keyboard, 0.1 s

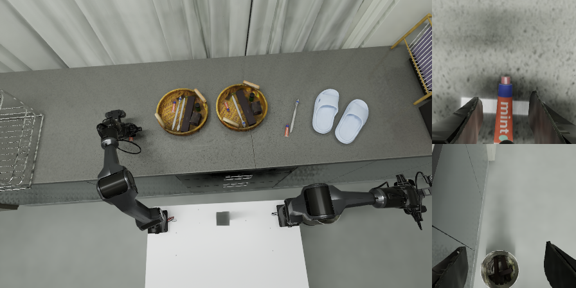R 665 868 99, 66 74 10, 15 -1 -99, 60. L -438 993 414, -5 94 34, 99 0 15, 35. Camera 1017, -3 94 33, 100 3 0

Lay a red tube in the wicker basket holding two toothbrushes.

R> x1 L> d1 f3
